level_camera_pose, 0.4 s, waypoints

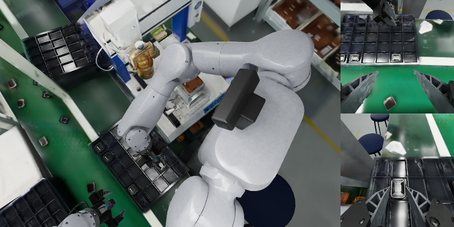R -45 1000 47, 37 83 -43, -76 0 -65, 33. L -211 925 -103, 31 91 27, 66 0 -75, 81. Camera 1010, 0 96 27, 100 0 0
R489750262537583457424500435033 L447731224531591527566500425081

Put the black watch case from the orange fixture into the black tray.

R488754261537583458425500433023 L447731224531591527566500425083
